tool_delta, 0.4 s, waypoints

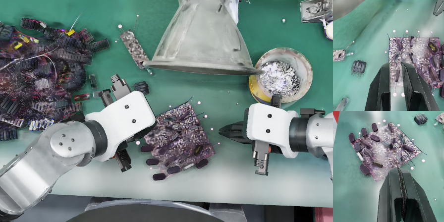R 93 655 100, -82 56 13, 15 -1 99, 0. L -23 636 118, 63 69 35, 46 4 -89, 11. Camera 711, 0 98 20, 100 0 0

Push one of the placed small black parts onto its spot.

R485490540501499499500 L511515560536485479499
